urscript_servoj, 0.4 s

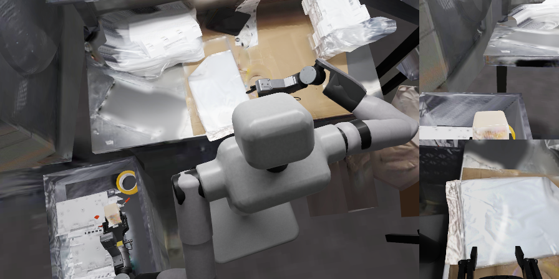R joints -6 58 -19 -123 13 26 52, 291 -92 84, 14 69 -71, 99 -12 8, 57. L joints 60 9 -49 -73 -37 -32 -59, 33 532 -14, 90 5 -43, 3 -100 -4, 48. Camera -113 200 1357, 23 -7 -97, -30 -95 0
servoj([-0.0988, 1.0069, -0.3316, -2.1471, 0.2189, 0.4511, 0.9066]) # right
rq_move(49) # right
servoj([1.0499, 0.1601, -0.8479, -1.2677, -0.6384, -0.5612, -1.0340]) # left
rq_move(82) # left

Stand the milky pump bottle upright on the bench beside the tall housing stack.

servoj([0.0676, 0.7168, -0.5932, -2.0395, 0.0586, 0.2128, 0.9438]) # right
rq_move(44) # right
servoj([1.0010, 0.0299, -0.6708, -1.3884, -1.1138, -0.4582, -1.2004]) # left
rq_move(242) # left
